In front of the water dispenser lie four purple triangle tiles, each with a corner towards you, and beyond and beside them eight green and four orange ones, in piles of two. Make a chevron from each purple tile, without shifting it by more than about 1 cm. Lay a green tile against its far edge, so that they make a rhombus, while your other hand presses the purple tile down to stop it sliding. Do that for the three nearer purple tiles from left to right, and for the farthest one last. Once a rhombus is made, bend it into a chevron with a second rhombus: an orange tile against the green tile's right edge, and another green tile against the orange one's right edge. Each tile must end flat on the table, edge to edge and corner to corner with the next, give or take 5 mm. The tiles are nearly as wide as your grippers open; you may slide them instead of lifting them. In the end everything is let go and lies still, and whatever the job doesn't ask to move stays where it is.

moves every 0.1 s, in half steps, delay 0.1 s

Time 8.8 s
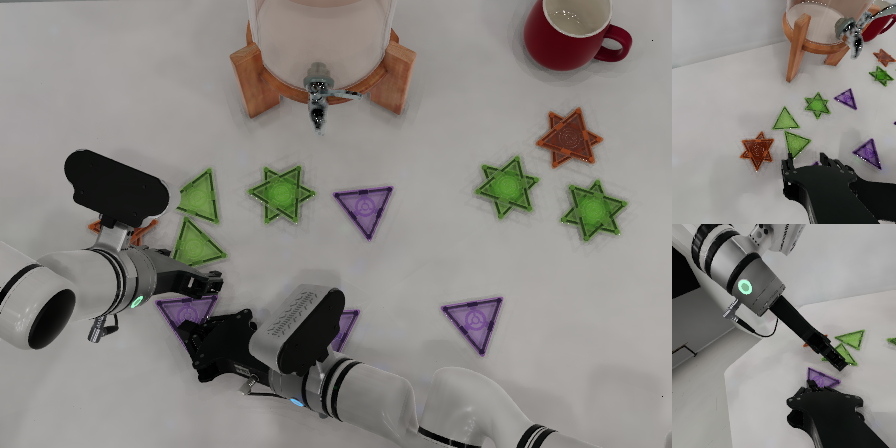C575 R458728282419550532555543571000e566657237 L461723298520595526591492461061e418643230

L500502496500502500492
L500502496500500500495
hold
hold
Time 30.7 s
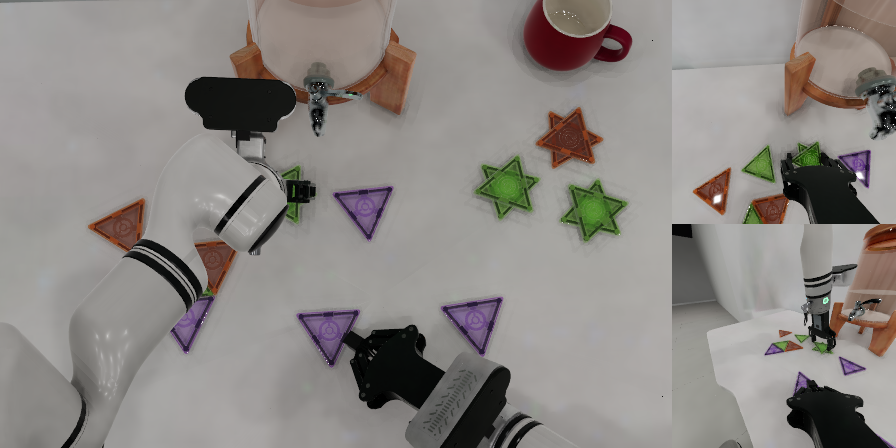C575 R504719279434556550560500580000e604648221 L483728323502595531600500495059e452634254

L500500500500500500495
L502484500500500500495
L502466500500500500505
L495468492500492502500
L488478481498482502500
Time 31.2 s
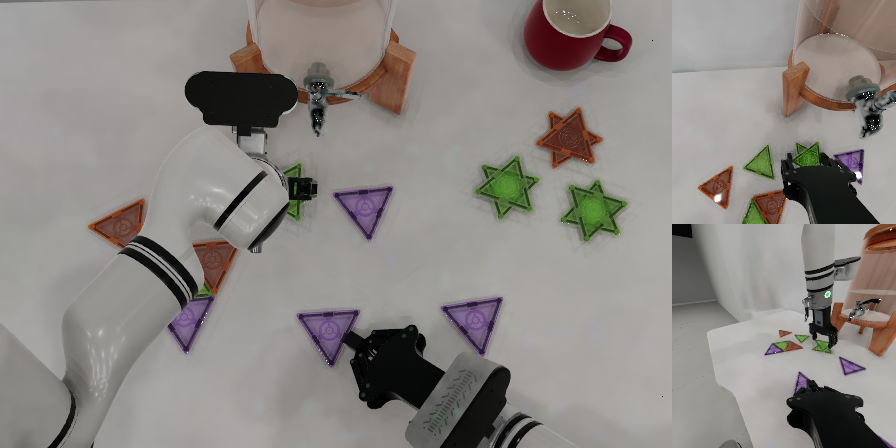C575 R504719279434556550560500580000e604648221 L483723322500595532600500499059e450633254

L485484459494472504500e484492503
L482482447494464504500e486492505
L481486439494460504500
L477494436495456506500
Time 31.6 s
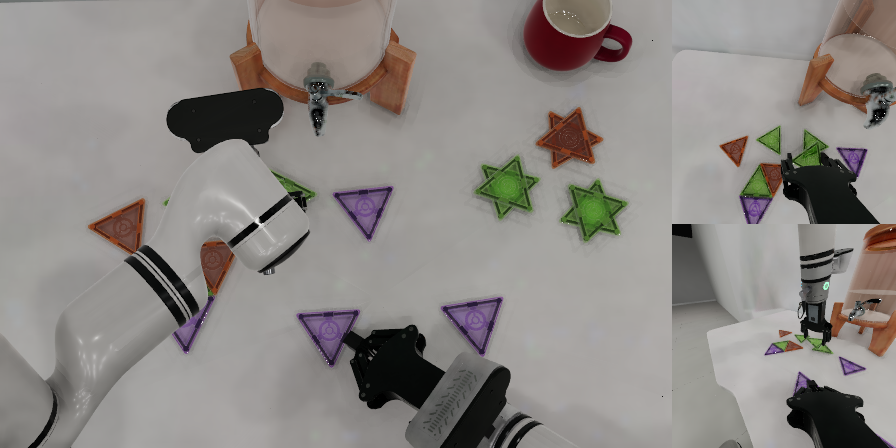C575 R504719279434556550560500580000e604648221 L479720312490596527597503526059e448633254

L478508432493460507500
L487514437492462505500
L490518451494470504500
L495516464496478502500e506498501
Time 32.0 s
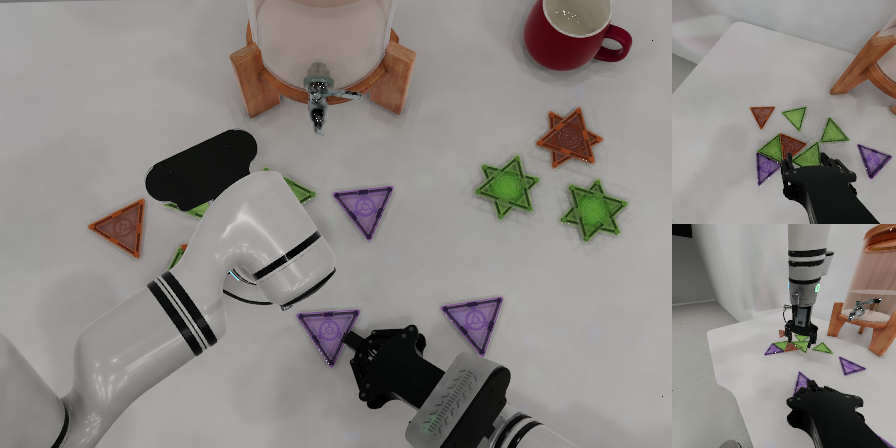C575 R504719279434556550560500580000e604648221 L474722300479596518585508552059e449635253

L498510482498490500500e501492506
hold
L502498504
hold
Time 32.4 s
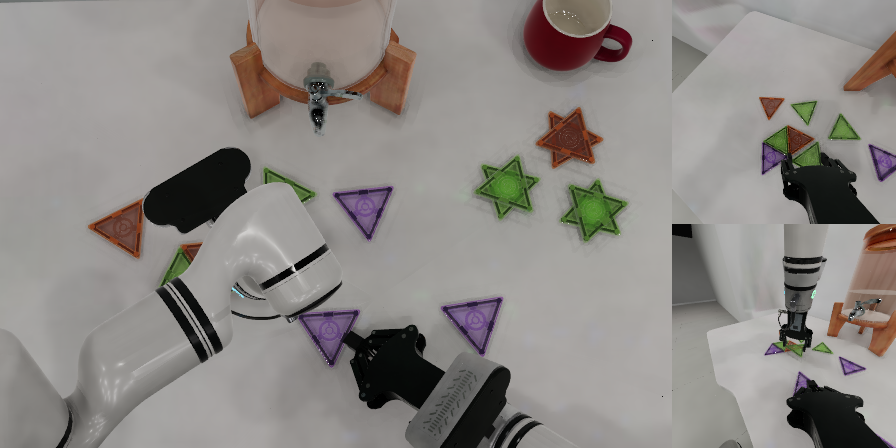C575 R504719279434556550560500580000e604648221 L473723297478596516583509556059e450636253

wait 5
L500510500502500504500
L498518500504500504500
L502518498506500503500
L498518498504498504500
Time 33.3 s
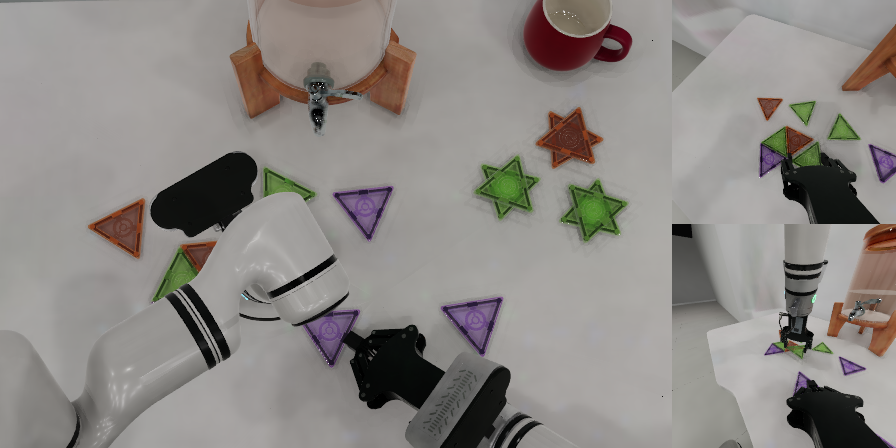C575 R504719279434556550560500580000e604648221 L473726298476595520583509556059e451636253

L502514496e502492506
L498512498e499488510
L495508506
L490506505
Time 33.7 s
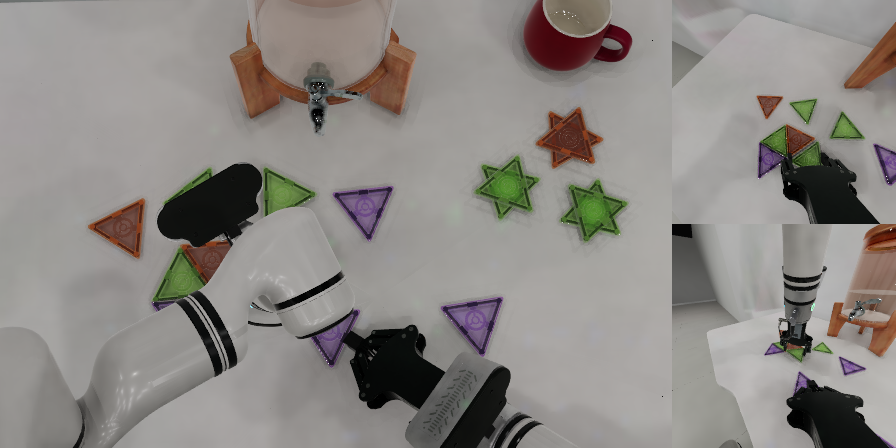C575 R504719279434556550560500580000e604648221 L474728298476595520582509556059e452635253

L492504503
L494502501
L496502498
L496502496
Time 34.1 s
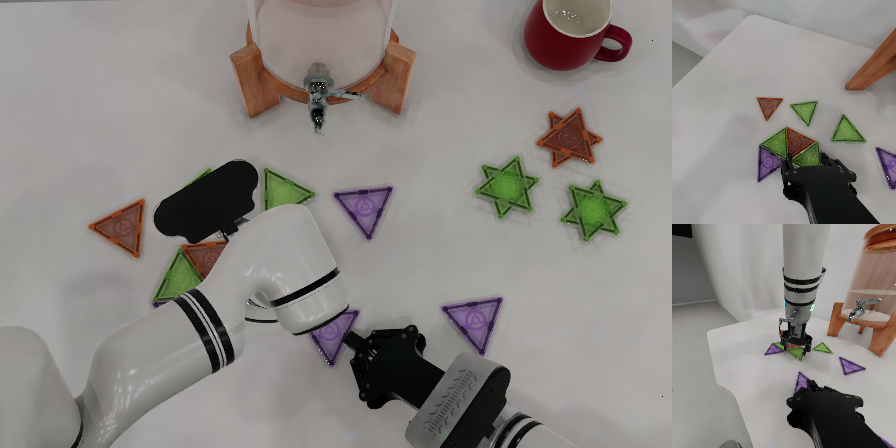C575 R504719279434556550560500580000e604648221 L473728298476595520583509556059e451635253

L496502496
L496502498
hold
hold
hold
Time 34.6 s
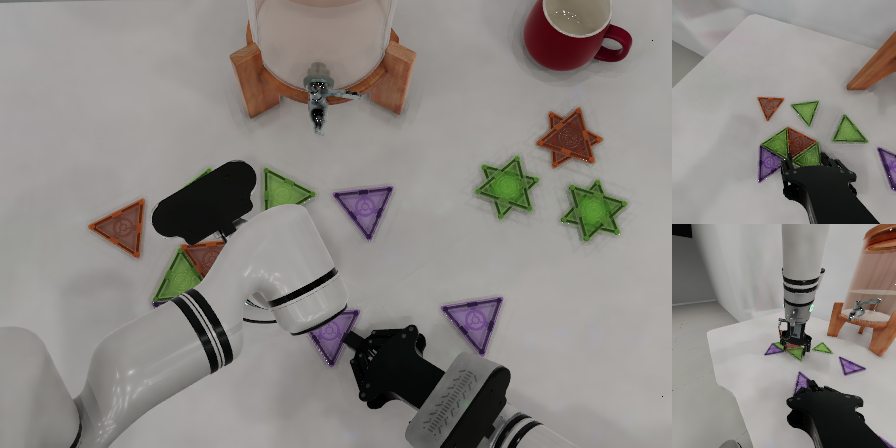C575 R504719279434556550560500580000e604648221 L473729298475595520582510556059e451635253

hold
L500500500500500500514
hold
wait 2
L504496502
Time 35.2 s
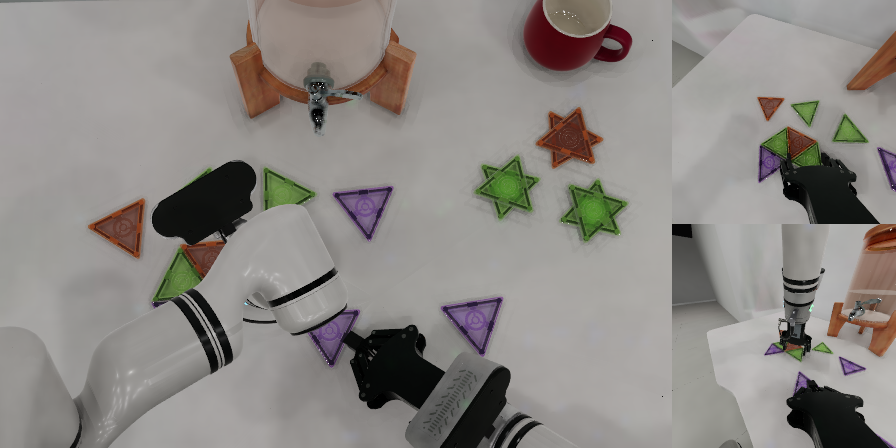C575 R504719279434556550560500580000e604648221 L473729298475595520582510556061e451635253

L506490503
L508480505498500498500
L506474503494500495500e490470521
L492472523498508494500e474466522
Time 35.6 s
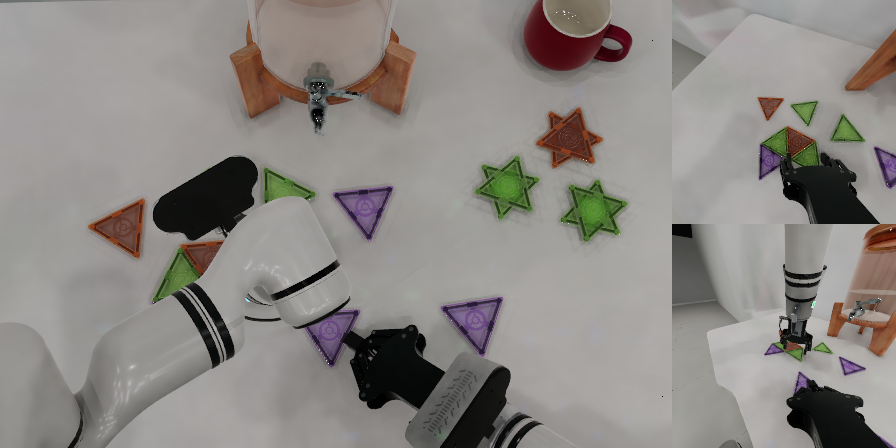C575 R504719279434556550560500580000e604648221 L474726297477596517582510556061e450633254

L480472544502518496500
L463480563504526496500
L454488578505532492500
L445500585505532492500
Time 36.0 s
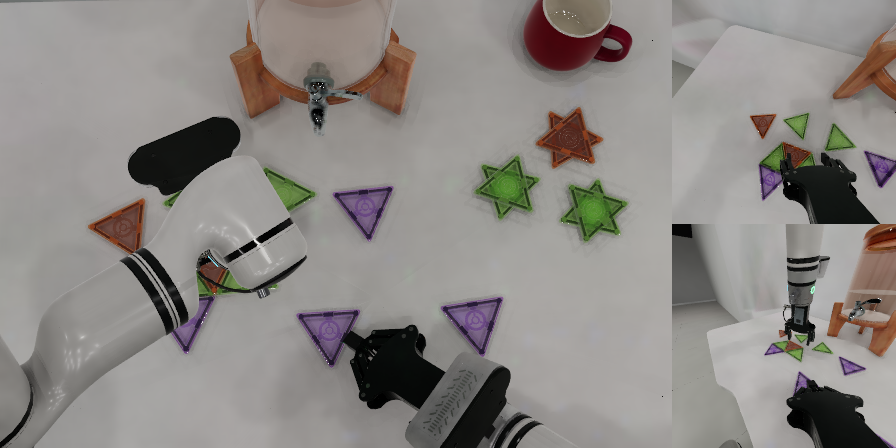C575 R504719279434556550560500580000e604648221 L468722309485596522593506537061e444628257

L445510583505532492500
L459520564505524494500
L470524547503516494500
L492516521502508496500
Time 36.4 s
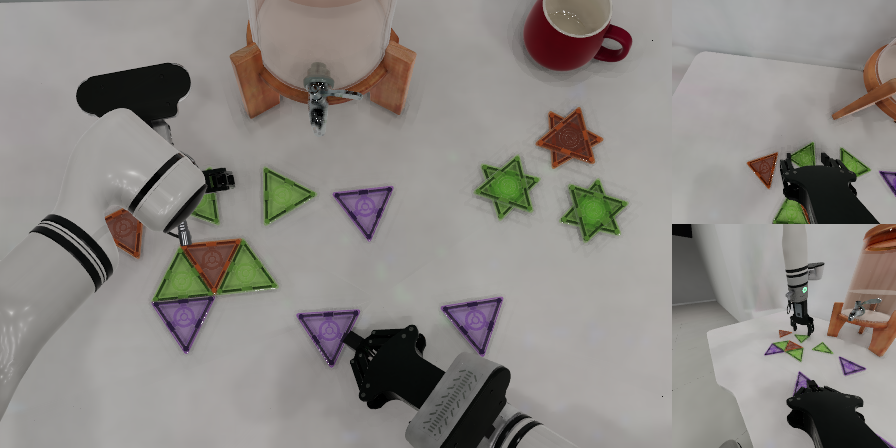C575 R504719279434556550560500580000e604648221 L458726323494596527599501517061e439627257

L502504506
L510500501
hold
hold
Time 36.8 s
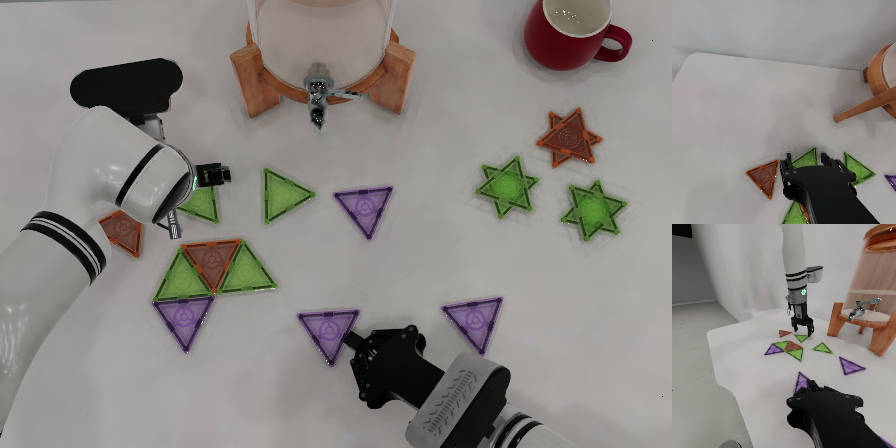C575 R504719279434556550560500580000e604648221 L459726324495596528598500518061e439628256

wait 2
L500510500
L500518500504500500500
L500516498
L495512492
L493508491498500500500
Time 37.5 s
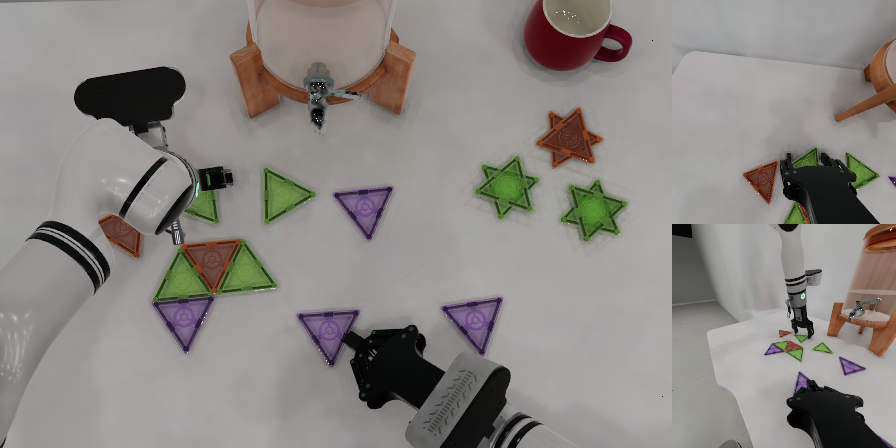C575 R504719279434556550560500580000e604648221 L459729324495595529599500517061e439629256

L493506493
L495502490496500500500
L497502486494500499500
L499500486494500499500
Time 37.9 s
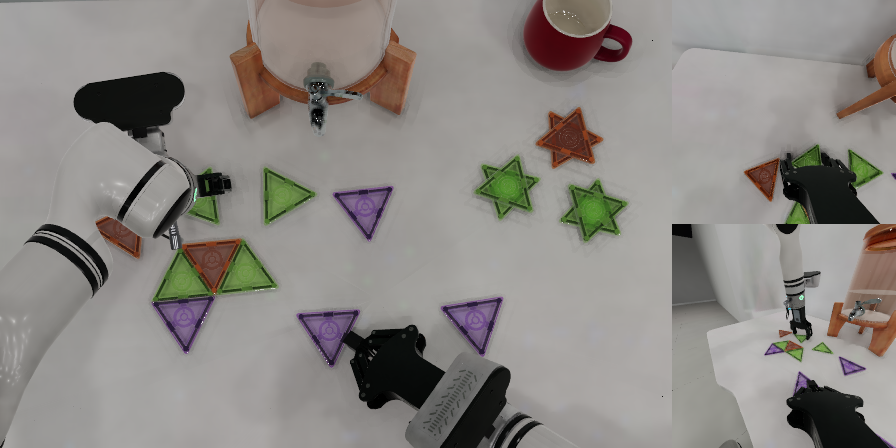C575 R504719279434556550560500580000e604648221 L458730321495596527599500516061e439629255

L498500494
hold
hold
L504498500
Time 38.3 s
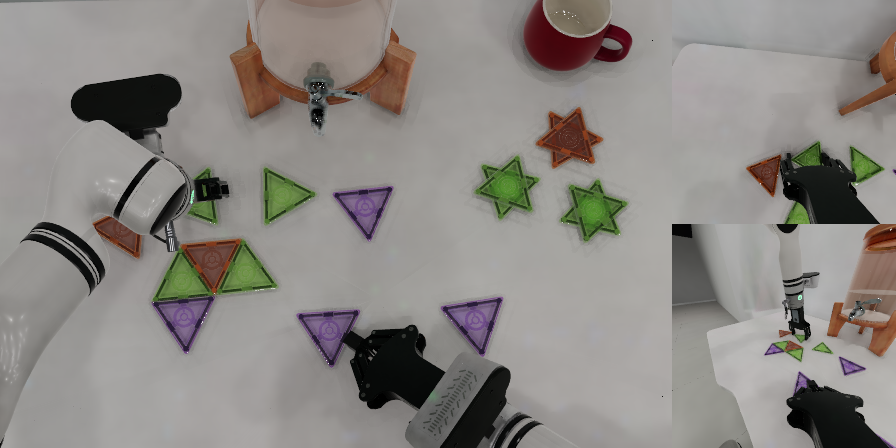C575 R504719279434556550560500580000e604648221 L457730321495597525599501517061e439629256

hold
hold
hold
hold
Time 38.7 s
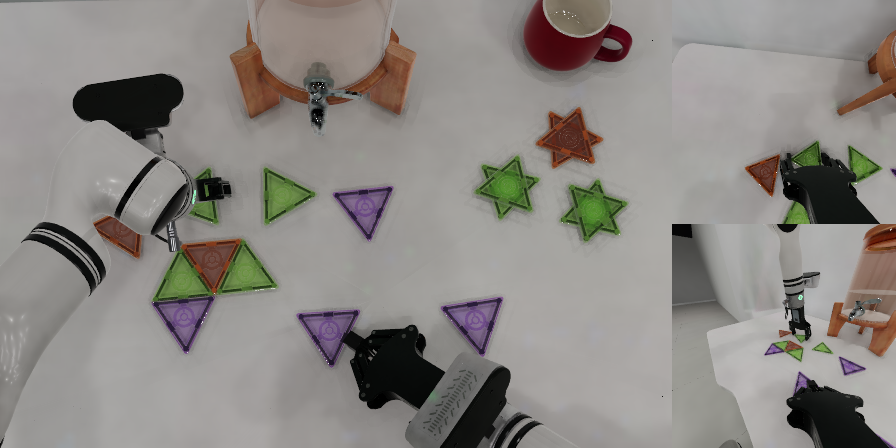C575 R504719279434556550560500580000e604648221 L458730321496597525599500517061e439629256

R498498500 L500500500500500500492
R494496501500502500500 L500500500500500500492
R486500501500504500500 L500500500500500500494
R480502502500506500500 L500500500500500500495
R480510502500506500500 L500482500500500500495
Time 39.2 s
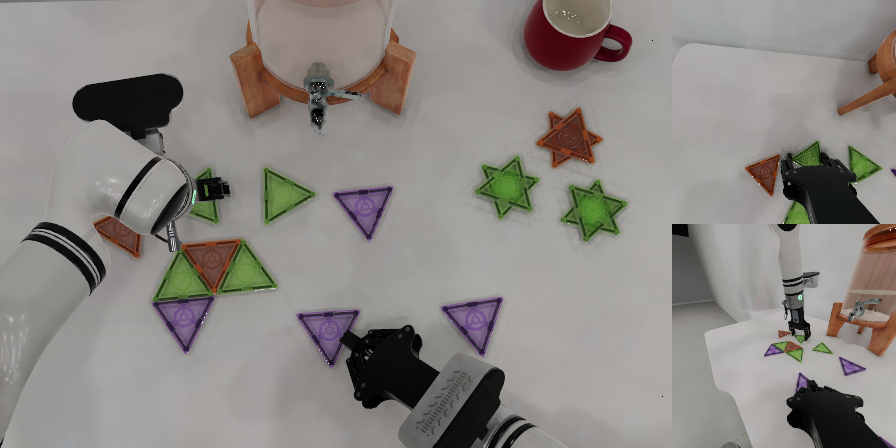C575 R502720279435556552562500578000e602650221 L458730321496597525599500517059e438629256

R484516501500506500500 L500466500500500500505
R490520501500506500500 L513466491500494502500
R492520503500508500500 L530472477500488504500
R494516501 L563476457498486504500
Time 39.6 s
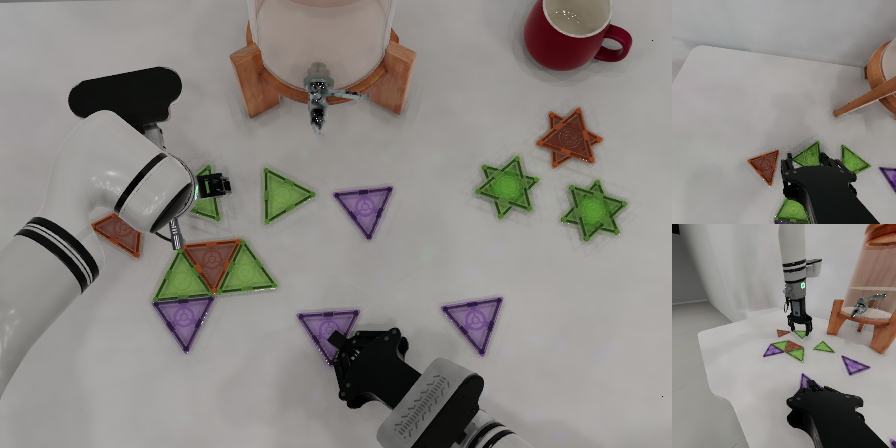C575 R499723279438556555566499575000e597653217 L461723318493597525597501523059e439627257

R496510498 L582480443497480506500
R492518501500502504500e468514453 L601488431497478506500
R486528501502502506500e437520417 L608494427499478508500
R491528493498502502500 L604506427497478508500
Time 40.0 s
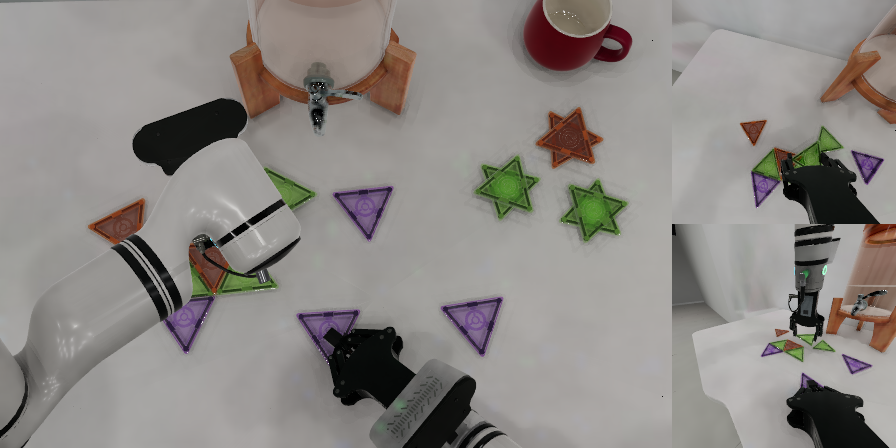C575 R498727281437554556566499575000e592655211 L479720305485596521590505543059e450628257

R497520488 L601512431497480506500
R504510496498500498500 L578514445498484504500
R505510494e514498523 L559518459498490504500
R506510496e514498519 L526512480498494504500e544490492
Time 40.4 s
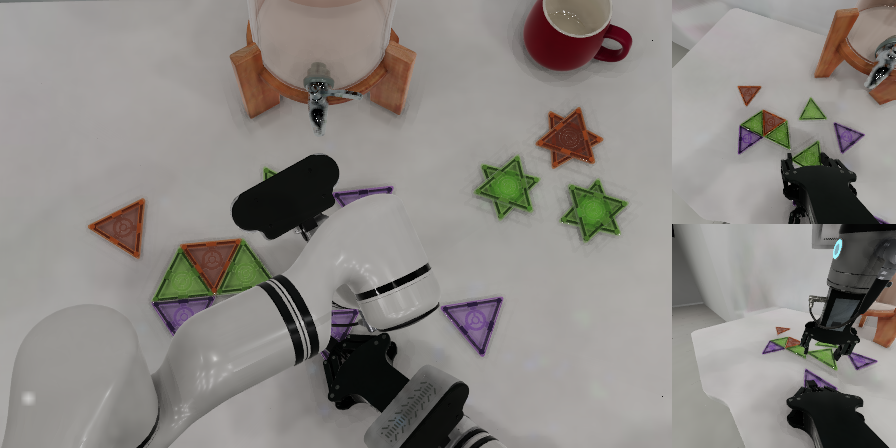C575 R497728279438555556568502574000e588656207 L494723294478596517583509555059e466628256

R508508497501498494500 L513504491e514490501
R508508497
R508508499e499500494 L498498504
R508508499e497500488
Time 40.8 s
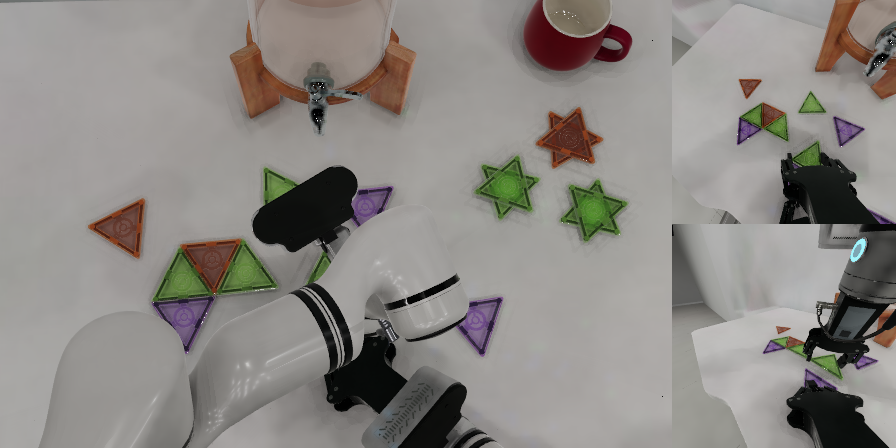C575 R497729279438555555566499575000e589656210 L496723293478596516583510555059e471627255

R508508497
R506508498
R506508499
R506508499
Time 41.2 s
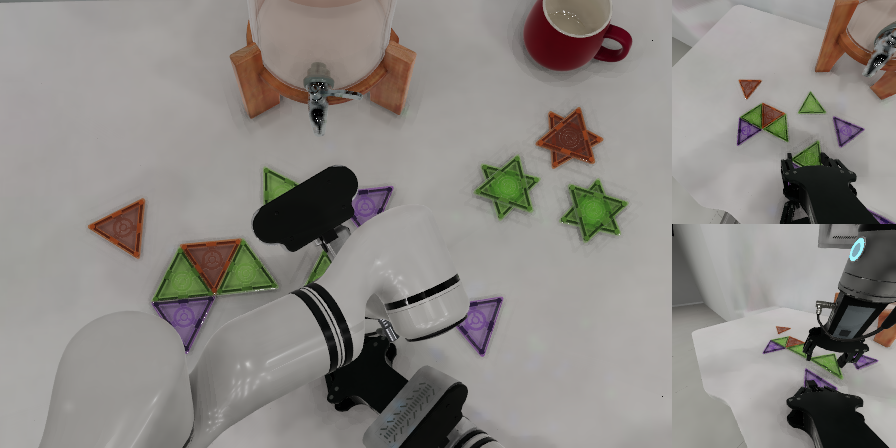C575 R497729279438555556567500574000e589656209 L496723293478596517583510555059e471628255

R506508499
R506508499
R506508498
R506508498
R506508499 L500510498
R506506499 L500518498
R506506499 L499522494
R506506499 L499520494
R506506499 L499514494
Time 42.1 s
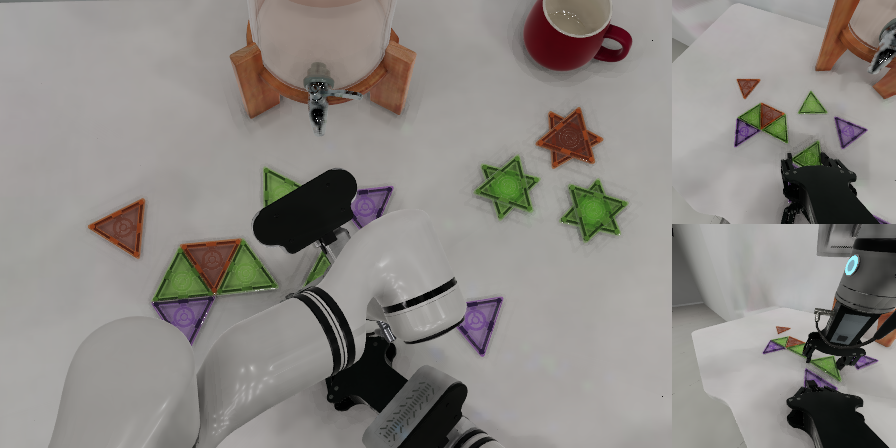C575 R497729279438555556567501574000e589656209 L495727293477596517583510555059e472628254

R506506499 L504510496
R506506499 L503512494
R506506499 L503508492
R506506499 L503502490
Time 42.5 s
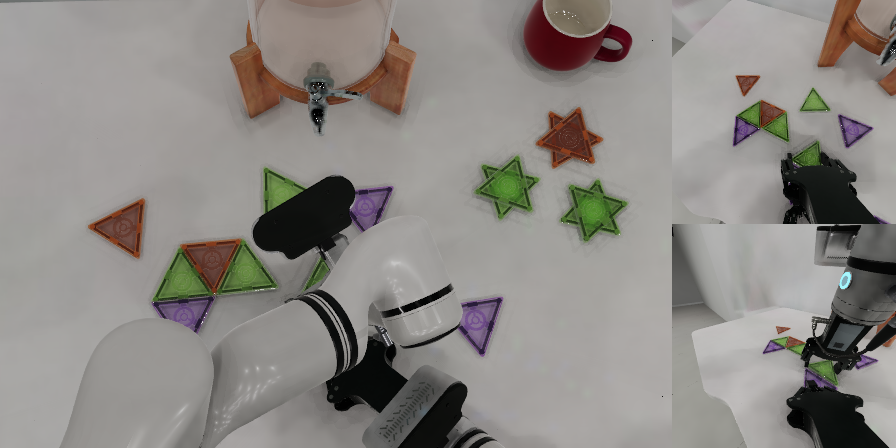C575 R497729279438555556567501574000e589656209 L495729293478596517583510555059e473627254

R506506499 L501502494
R506506499
R506506499
R506506499
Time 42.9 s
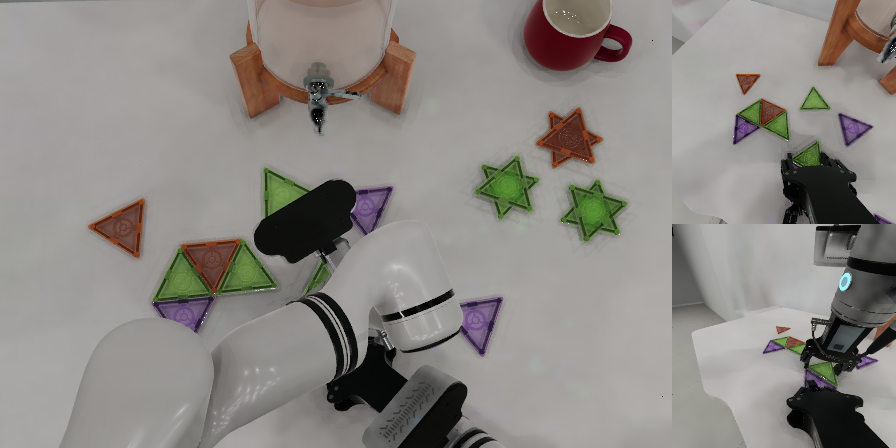C575 R497729279438555556567501574000e589656209 L496729292478596517583510555059e473627254

R506506499
R506506499
R506506499
R506506499
R506506499
R506506499
R506506499
R506506499
R506506499
R506506499
R506506499
R504506498 L500500500500500500514
R504506496
R504506496
R504506498
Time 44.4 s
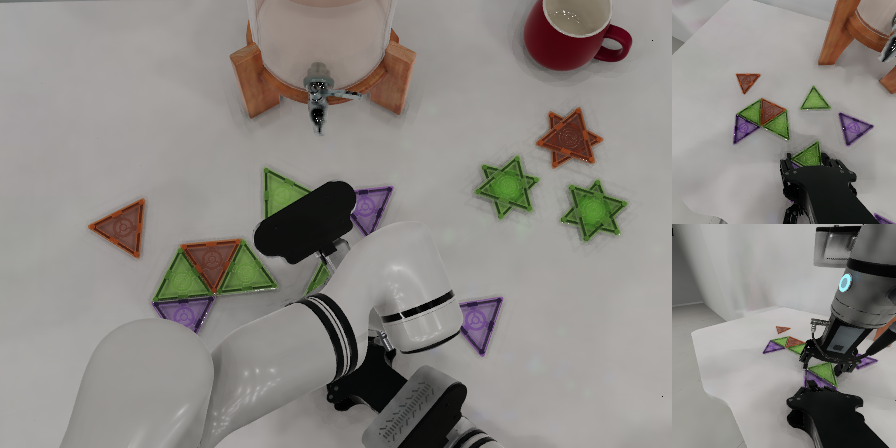C575 R497729279438555556567500574000e589656209 L495729292478596517583510555061e473627254

R504506498 L502496502
R504506496 L506490503
R500500500500500502500 L504480504498500498500
R498492502502500504500 L502474502494500497500
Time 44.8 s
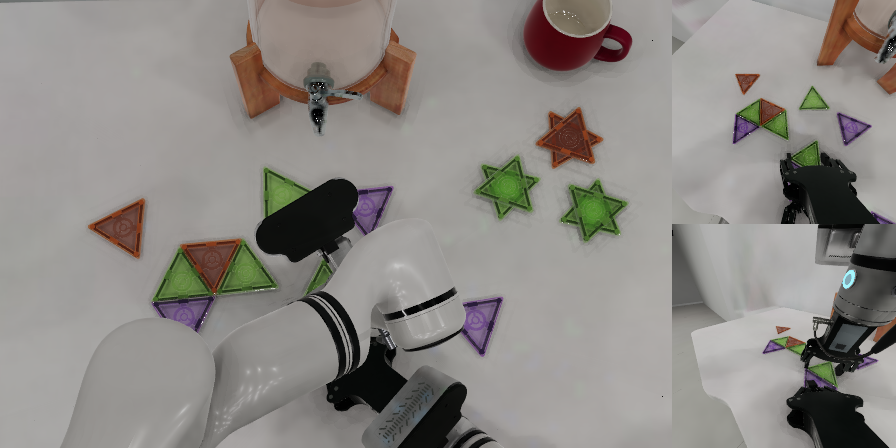C575 R497729279437555556567501574000e589656209 L497727292479596516583510554061e472626255

R502482498 L483478511496502496500e472474522
R503472494 L471484516500506498500e458476526
R519472508498502496500e551484560 L450484524502512498500
R534478521494506495500 L436486527502516498500
